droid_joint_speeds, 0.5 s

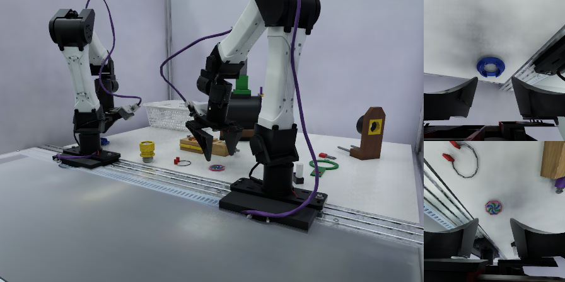R joints 59 84 48 -41 -2 -10, 126 -88 49, 9 22 -97, 93 -36 1, 80. L joints 32 73 39 -58 0 104, 135 432 51, -2 -1 -100, -95 -33 2, 86. Camera -598 -497 284, 83 50 -23, 51 -86 0

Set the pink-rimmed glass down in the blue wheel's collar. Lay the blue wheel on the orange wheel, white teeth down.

[0.01, 0.08, -0.07, 0.15, 0.00, 0.01, 0.07, 0.00, 0.07, -0.07, 0.13, 0.00, -0.01, 0.00]
